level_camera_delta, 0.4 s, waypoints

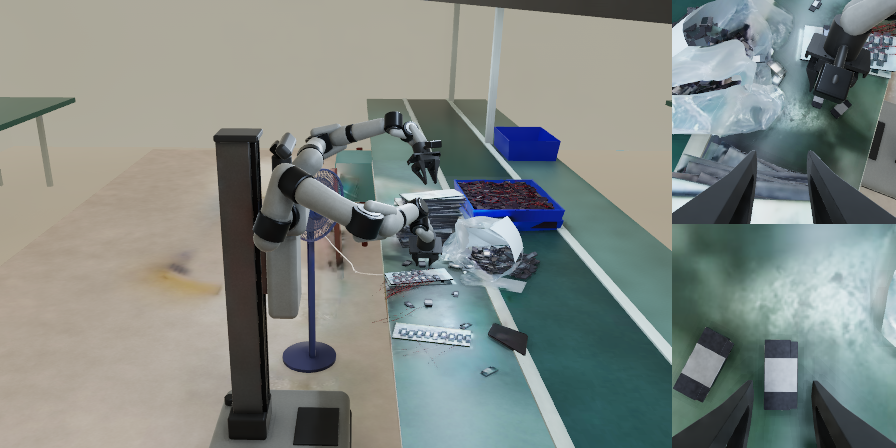R 283 819 1877, 2 89 46, 100 0 -3, 37. L 315 586 2028, 21 76 -61, -95 0 -32, 33. Base. Camera 834, 0 34 94, 100 0 0

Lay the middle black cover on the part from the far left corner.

R500501501500500500494 L500500500500500500501
